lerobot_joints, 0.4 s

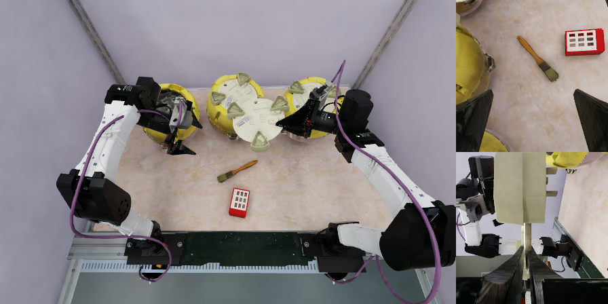R joints 5 73 53 6 -61 69, 299 -116 312, 39 91 -11, 9 -16 -98, 4. L joints -8 91 94 -88 60 97, 273 140 273, -7 -86 -50, -97 18 -18, 87. Camera -109 19 852, 50 3 -87, 1 -100 -4
{"right_j1.pos": 5.0, "right_j2.pos": 72.5, "right_j3.pos": 52.6, "right_j4.pos": 5.9, "right_j5.pos": -60.8, "right_j6.pos": 68.6, "right_grip.pos": 4, "left_j1.pos": -7.5, "left_j2.pos": 91.3, "left_j3.pos": 94.2, "left_j4.pos": -88.0, "left_j5.pos": 59.9, "left_j6.pos": 96.9, "left_grip.pos": 97}

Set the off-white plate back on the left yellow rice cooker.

{"right_j1.pos": 10.9, "right_j2.pos": 77.2, "right_j3.pos": 52.5, "right_j4.pos": 0.4, "right_j5.pos": -67.4, "right_j6.pos": 58.1, "right_grip.pos": 0, "left_j1.pos": -7.5, "left_j2.pos": 90.4, "left_j3.pos": 94.8, "left_j4.pos": -89.1, "left_j5.pos": 63.1, "left_j6.pos": 96.9, "left_grip.pos": 98}
